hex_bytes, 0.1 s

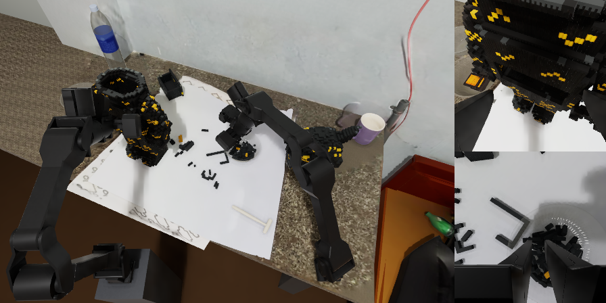R 30 755 568, -27 94 20, 68 4 73, 12. L -321 571 485, -2 64 77, 100 1 1, 86. Camera 861, 1 83 56, 100 -1 0

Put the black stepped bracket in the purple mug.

7F579683E7B07D58C5DC1800800800800800800000
